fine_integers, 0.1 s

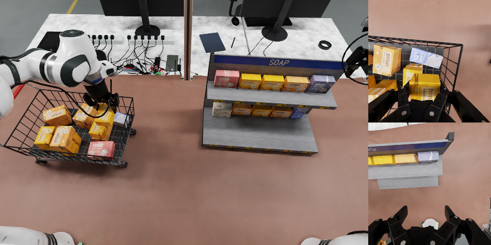R 514 -576 499, -8 0 -100, -10 -100 1, 89. L 517 351 272, -11 -3 -99, -2 -100 3, 63. Camera -6 10 1011, 54 1 -84, 2 -100 0
51380,-57560,49879,31299,-1516,-1179,8889,51719,35050,27183,31043,-355,-1646,6321

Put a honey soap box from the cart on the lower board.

51380,-57560,49881,31300,-1517,-1179,8890,50445,34668,28493,30858,-101,-1810,2301
